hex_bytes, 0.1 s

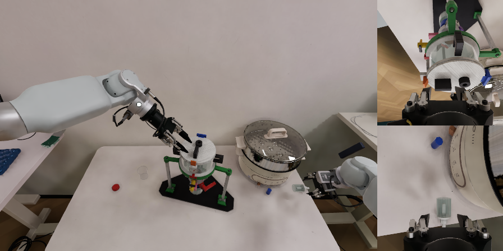R 547 768 451, -1 93 37, 2 -37 93, 57. L -8 464 436, 69 70 -16, 25 -2 97, 48. Camera 833, -1 65 76, 100 1 0

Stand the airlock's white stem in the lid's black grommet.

7EB8048097FD7F98025AE800800800800800800737
